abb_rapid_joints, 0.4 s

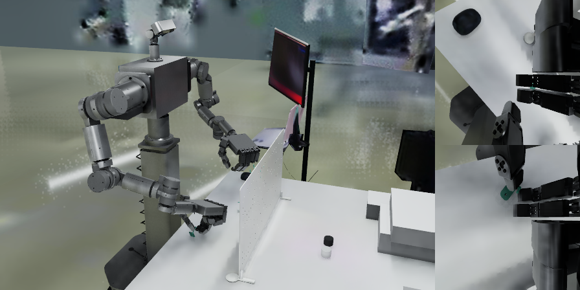R joints 108 -78 -100 -63 -95 -63 85, 273 -213 48, -16 -21 -96, -89 -38 24, 11, tips -110 -57 137, -102 -71 133, -76 -84 132, -51 -80 43, -34 -101 42. L joints -78 -54 -55 102 -104 -2 -102, 297 203 170, -29 0 -96, 96 4 -29, 21, tips -108 63 136, -102 80 134, -81 99 137, -46 83 42, -29 104 40. Camera 898 -1679 1015, -32 88 -34, 94 34 0
T_ROB_R: MoveAbsJ [108.0,-78.2,-99.6,-62.7,-94.7,-63.4,85.5], vmax, fine, tool0;
T_ROB_R: g_MoveTo 11.5;
T_ROB_R: Set_thumb [-110.2,-57.2,136.9];
T_ROB_R: Set_index [-102.0,-70.5,133.4];
T_ROB_R: Set_middle [-76.3,-83.9,131.7];
T_ROB_R: Set_ring [-50.8,-79.5,42.7];
T_ROB_R: Set_little [-34.5,-101.1,42.1];
T_ROB_L: MoveAbsJ [-78.0,-54.3,-55.5,102.3,-103.7,-1.5,-101.6], vmax, fine, tool0;
T_ROB_L: g_MoveTo 20.8;
T_ROB_L: Set_thumb [-108.4,62.9,136.0];
T_ROB_L: Set_index [-102.0,80.5,134.5];
T_ROB_L: Set_middle [-80.6,98.9,136.8];
T_ROB_L: Set_ring [-46.3,83.4,41.6];
T_ROB_L: Set_little [-28.8,103.7,39.8];

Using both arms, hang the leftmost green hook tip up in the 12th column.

T_ROB_R: MoveAbsJ [106.4,-79.3,-101.6,-64.7,-93.1,-63.6,78.0], vmax, fine, tool0;
T_ROB_R: g_MoveTo 9.9;
T_ROB_R: Set_thumb [-110.3,-57.3,136.7];
T_ROB_R: Set_index [-102.0,-70.5,133.3];
T_ROB_R: Set_ring [-51.2,-79.8,41.9];
T_ROB_R: Set_little [-34.8,-101.3,41.4];
T_ROB_L: g_MoveTo 18.5;
T_ROB_L: Set_thumb [-108.5,62.7,136.1];
T_ROB_L: Set_middle [-81.2,99.6,137.1];
T_ROB_L: Set_ring [-46.5,83.5,41.1];
T_ROB_L: Set_little [-28.7,103.8,40.1];
